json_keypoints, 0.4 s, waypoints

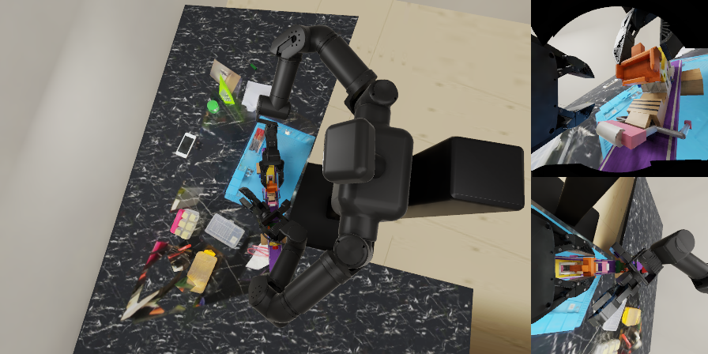R 258 30 128, -22 77 -60, 96 28 1, 52. L 379 91 106, 79 -48 -39, -8 55 -83, 64. Camera 245 211 1259, 4 -19 -98, -98 -21 0
{"right": {"points": [284.2, -62.4, 199.9, 223.6, 20.5, 128.2, 292.7, 40.3, 128.8]}, "left": {"points": [284.6, 148.2, 153.4, 375.8, 114.5, 71.4, 382.5, 67.8, 141.5]}}

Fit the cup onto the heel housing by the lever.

{"right": {"points": [285.3, -68.0, 195.8, 228.4, 16.1, 124.2, 290.6, 33.5, 124.4]}, "left": {"points": [284.6, 148.3, 153.5, 375.8, 114.6, 71.3, 382.5, 67.7, 141.7]}}
